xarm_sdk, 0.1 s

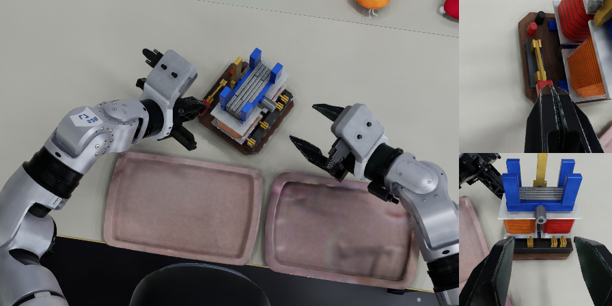R 338 -88 118, 45 82 -37, 88 -48 0, 50. L 366 66 51, 47 -54 -70, -55 -80 25, 0. Camera 84 -18 916, 24 3 -97, 14 -99 0
right.set_servo_cartesian([338.1, -87.7, 117.7, -179.3, -68.4, 60.6])
right.set_gripper_position(517)
left.set_servo_cartesian([365.5, 66.2, 50.9, 160.1, -42.0, -20.8])
left.set_gripper_position(0)

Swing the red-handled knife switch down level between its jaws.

right.set_servo_cartesian([338.1, -87.8, 117.8, -179.2, -68.4, 60.4])
left.set_servo_cartesian([361.4, 70.0, 39.1, 160.6, -40.7, -21.1])
